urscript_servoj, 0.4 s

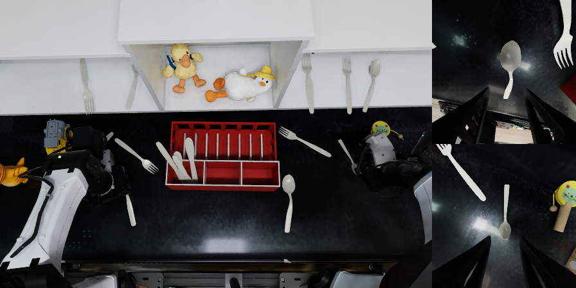R joints -33 97 58 -39 -16 -54, 298 -388 53, 30 13 -94, 38 -92 0, 43. L joints 7 90 56 -60 2 -14, 237 270 57, -8 -4 -100, 36 -93 1, 54. Camera 147 -3 848, 27 2 -96, 0 -100 -2
servoj([-0.5700, 1.6991, 1.0102, -0.6860, -0.2795, -0.9488]) # right
rq_move(137) # right
servoj([0.1228, 1.5694, 0.9786, -1.0552, 0.0334, -0.2463]) # left
rq_move(105) # left

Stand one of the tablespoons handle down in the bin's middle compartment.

rq_move(135) # right
servoj([0.1401, 1.7214, 1.1219, -1.1267, 0.0406, -0.2141]) # left
rq_move(103) # left
